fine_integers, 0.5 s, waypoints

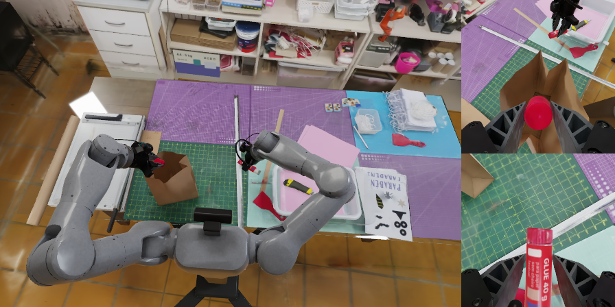R 421 -106 172, 9 29 -95, 89 -46 -5, 29. L 293 232 396, 33 -47 -82, -83 -56 -1, 29. Camera -150 -45 1337, 47 1 -88, 6 -100 2
42097,-10636,17239,-24986,-15132,-3436,2897,29321,23215,39611,24359,-12976,7847,2878

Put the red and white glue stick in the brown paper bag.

39137,-2851,29525,-20836,-15345,-6439,716,29633,21487,36038,24258,-13042,7657,4560
